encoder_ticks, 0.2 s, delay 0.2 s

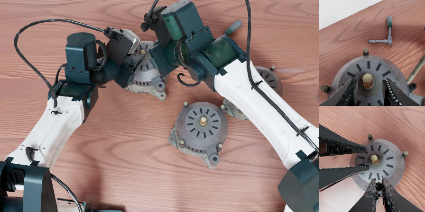R joints 37 106 97 -38 -8 1, 393 71 238, 47 52 -71, 66 -74 -11, 8. L joints -7 86 51 0 31 20, 407 127 188, 66 -56 -50, -66 -75 -3, 24. Camera -3 1 921, 35 8 -93, 5 -100 -7
2473,3250,3153,1620,1954,2064,8,1970,3028,2631,2050,2395,2272,24

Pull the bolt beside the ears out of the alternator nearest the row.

2444,3390,3367,1518,1815,2146,3,2019,2919,2461,2237,2406,2162,24
